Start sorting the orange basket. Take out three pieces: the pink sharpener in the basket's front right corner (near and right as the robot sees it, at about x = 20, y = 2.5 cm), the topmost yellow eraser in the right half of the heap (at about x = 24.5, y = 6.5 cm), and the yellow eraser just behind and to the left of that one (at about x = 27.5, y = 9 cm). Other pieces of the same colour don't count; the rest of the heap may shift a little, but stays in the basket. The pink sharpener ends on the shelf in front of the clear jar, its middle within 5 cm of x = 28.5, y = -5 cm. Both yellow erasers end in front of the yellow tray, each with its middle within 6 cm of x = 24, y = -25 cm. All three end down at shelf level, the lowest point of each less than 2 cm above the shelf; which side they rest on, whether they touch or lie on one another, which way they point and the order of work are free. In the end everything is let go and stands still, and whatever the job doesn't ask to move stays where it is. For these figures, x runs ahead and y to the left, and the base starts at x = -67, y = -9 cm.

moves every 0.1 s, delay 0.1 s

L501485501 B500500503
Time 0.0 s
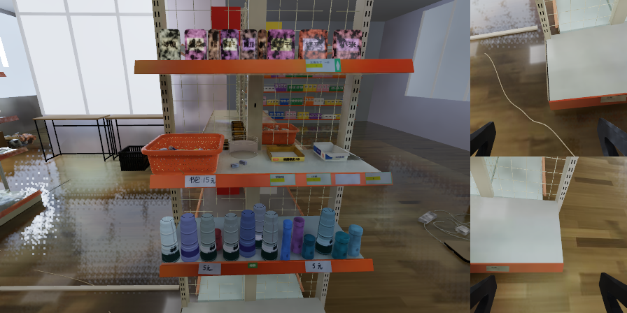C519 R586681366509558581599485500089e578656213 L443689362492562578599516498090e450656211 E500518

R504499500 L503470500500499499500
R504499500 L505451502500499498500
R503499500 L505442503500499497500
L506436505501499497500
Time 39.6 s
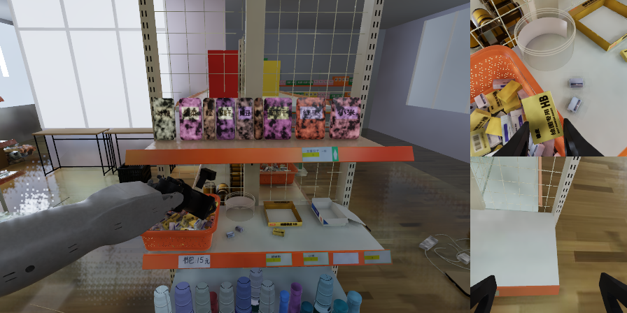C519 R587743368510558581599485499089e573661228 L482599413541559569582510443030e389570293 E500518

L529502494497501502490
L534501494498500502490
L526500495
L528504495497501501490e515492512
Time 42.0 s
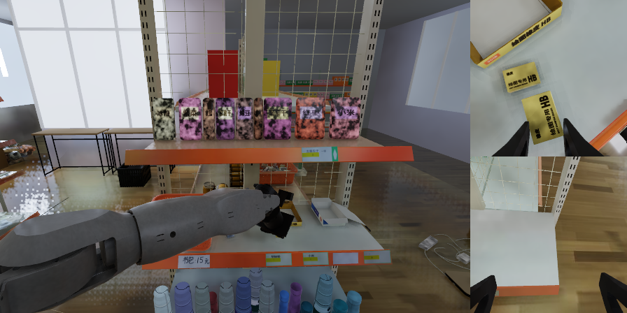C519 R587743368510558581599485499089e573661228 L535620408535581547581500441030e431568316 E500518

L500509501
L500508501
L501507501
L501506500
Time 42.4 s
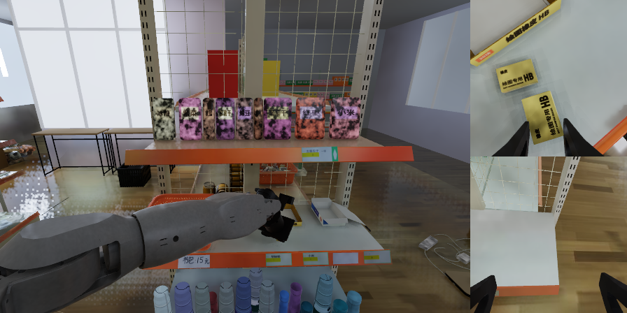C519 R587743368510558581599485499089e573661228 L536623408534582546581500441030e432570316 E500518

L500504501500500500514
L499501501500500500514
L499500501500499501511
hold
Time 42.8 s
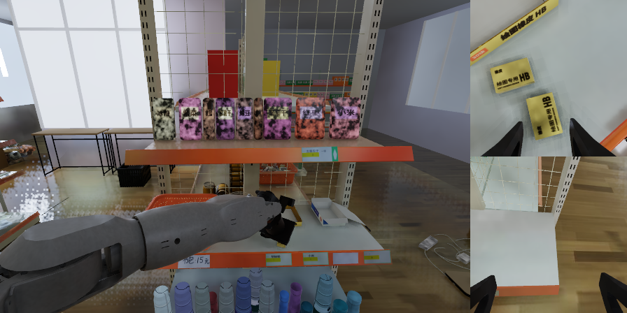C519 R587743368510558581599485499089e573661228 L536625408535582546581499441041e433570316 E500518

hold
hold
L498500501
hold
hold
hold
hold
L500498500
hold
L500498500
hold
L500498500
hold
hold
L500498500
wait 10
L500498500
hold
hold
L496485500
L493473500
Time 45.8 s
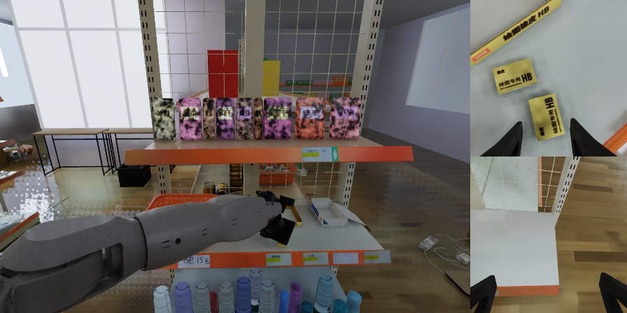C519 R587743368510558581599485499089e573661228 L536625408534582547581500441042e432570316 E500518

L482467501502503496488
L472462505506505493488
L459470507507506491493
L456480506507506491500
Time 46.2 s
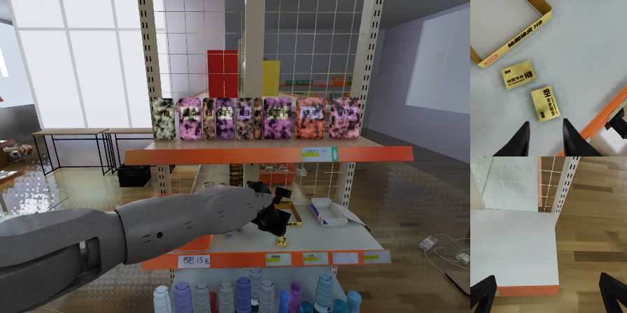C519 R587743368510558581599485499089e573661228 L532615407543578546576496435029e424567314 E500518

L464487504506505493500
L466488503506505493500
L468488501506508491500
L472489500505506492500e473511483
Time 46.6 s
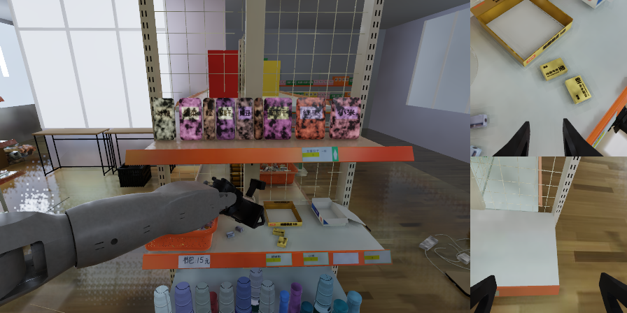C519 R587743368510558581599485499089e573661228 L518609409556568548569494428029e409565307 E500518

L465490504505505493500e474514482
L464493502505508492500
L466501500504507494500
L462497503504507495500
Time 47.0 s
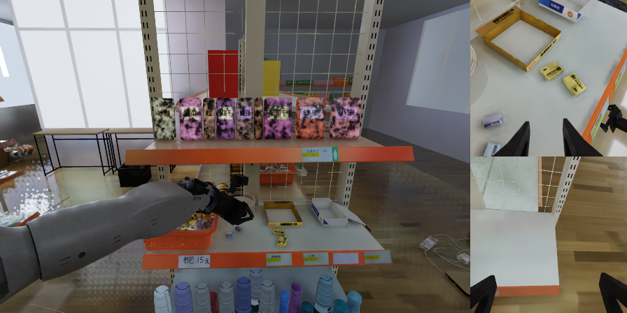C519 R587743368510558581599485499089e573661228 L507604408569557545559492419029e400568301 E500518

L463492503505510494500e483507486
L465492505505508495500e487508488
L464497505504509497500
L462504501502512500500
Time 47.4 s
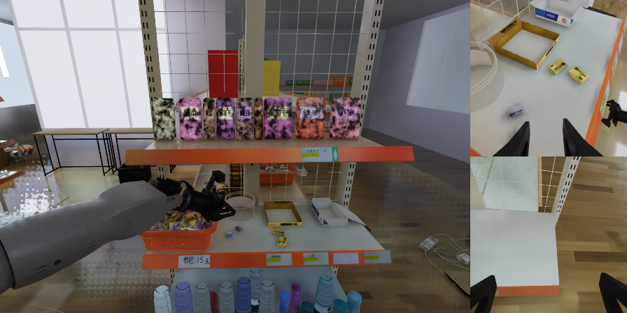C519 R587743368510558581599485499089e573661228 L495600409579549538546494412029e394570296 E500518

L467500504502509500500
L467497505502511501500
L466496504502515502500e508500506
L475496507502509502500e507502505
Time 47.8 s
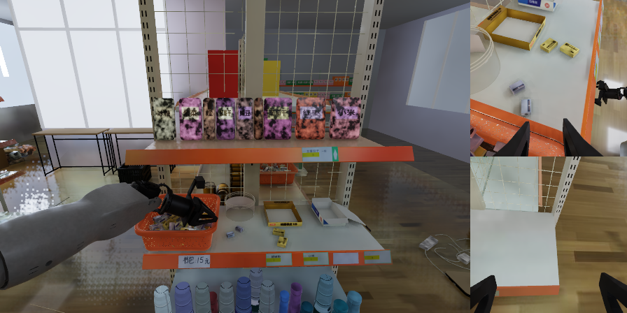C519 R587743368510558581599485499089e573661228 L480604408584550523529495404029e393570296 E500518

L484502506500508502500
L486513499497514505500
L491510502498510505500
L494506505498507505500
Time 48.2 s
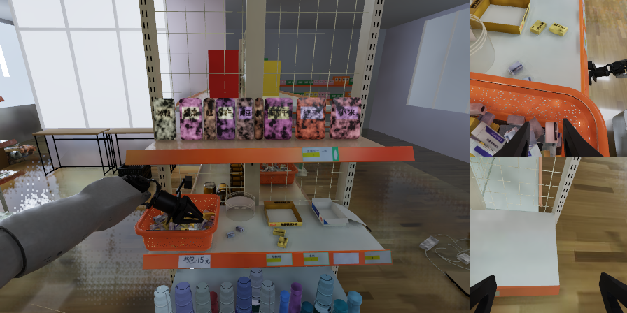C519 R587743368510558581599485499089e573661228 L472608409583554509514494401029e398570299 E500518

L497504502497510506500
L495504505498507506500e523502514
L503505503498505506500e519504511
L505506499498505505500
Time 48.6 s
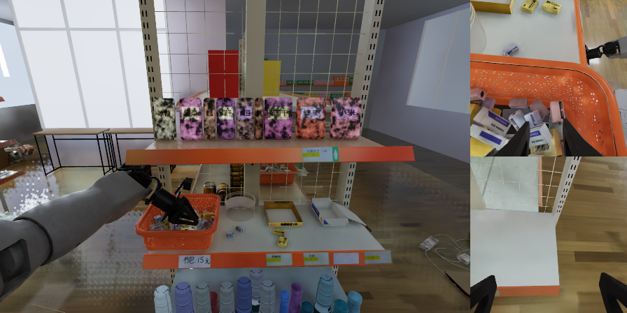C519 R587743368510558581599485499089e573661228 L469609410579561499505492400029e405569304 E500518

L502512499497504506500
L503507499498503505500
L505503500500501505500
L505503499500501505500
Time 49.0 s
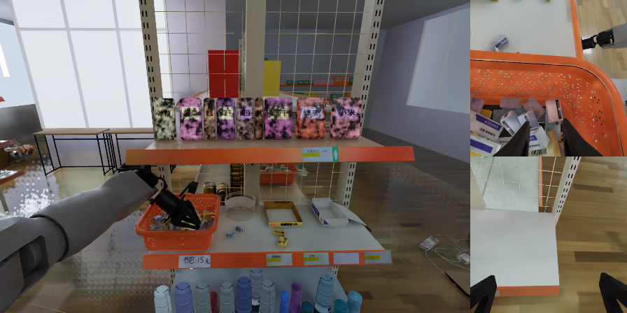C519 R587743368510558581599485499089e573661228 L470614409575566493501488401029e410570307 E500518

L504503499500501505500
L504499500
L503497500e501502500
L501497500e501503500
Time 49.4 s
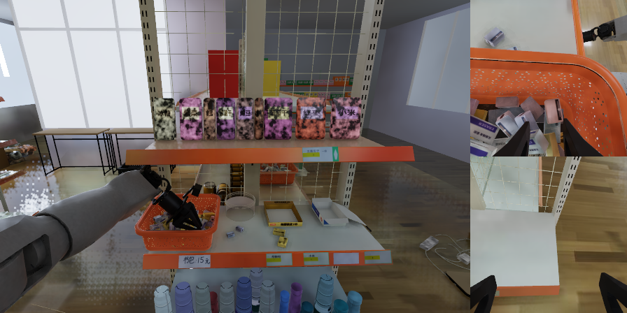C519 R587743368510558581599485499089e573661228 L470616409571570492500488401029e410569307 E500518

L500498500
hold
hold
hold
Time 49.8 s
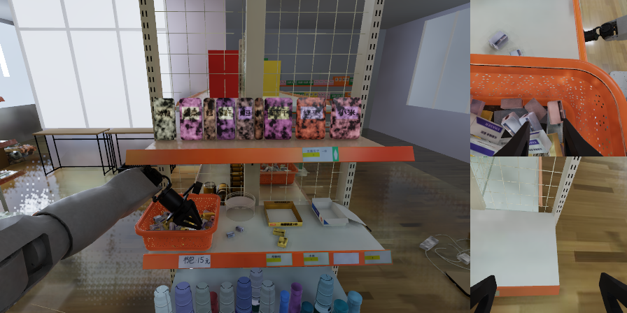C519 R587743368510558581599485499089e573661228 L471614410570571493500490401029e411570307 E500518

L500498500
hold
L500498500
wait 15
L504500498500500502500
L507502497500500505500
L510503497500501506500
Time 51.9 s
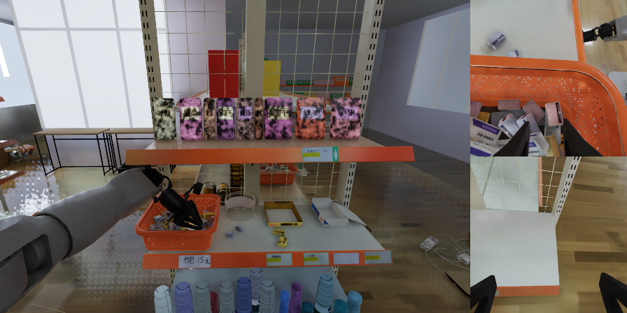C519 R587743368510558581599485499089e573661228 L472615409570571492501488401029e411570307 E500518

L509504497500501506500
L509502498500501506500
L509500498500501506500
L508500499501501506500
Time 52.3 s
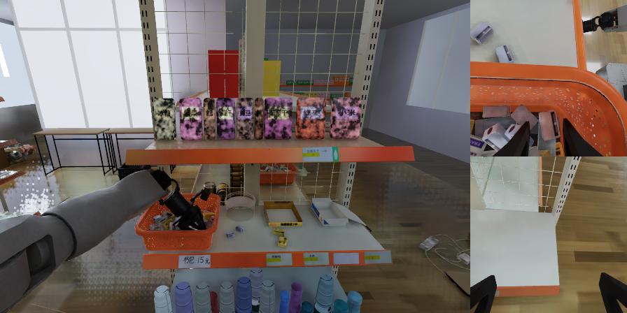C519 R587743368510558581599485499089e573661228 L474619407564577490501487401029e411569308 E500518

L507500500501501506500e505502502
L505500500500501505500e505504502
L505501499500501503500
L503505498499501503500
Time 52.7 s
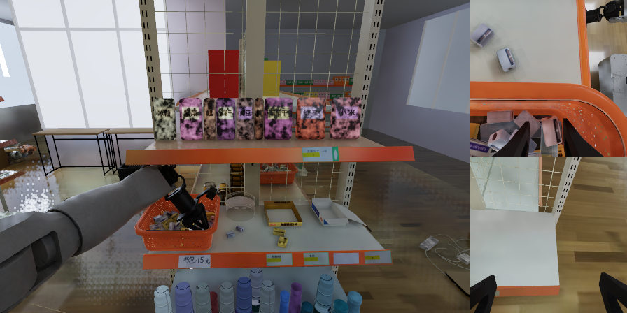C519 R587743368510558581599485499089e573661228 L477618407558581491501488401029e413569309 E500518

L501505499500500504500
L501503500500500504500
L501501500500501504500
L501501500500501504500
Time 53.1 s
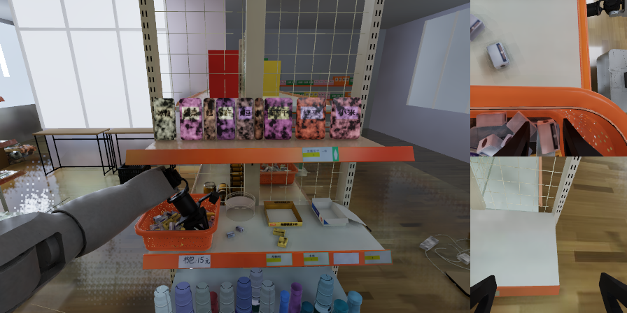C519 R587743368510558581599485499089e573661228 L477621406554584489501487401029e414569309 E500518

L502501500500501504500
L501500501500501504500
L502501500500501504500e505502502
L502501500e503503501
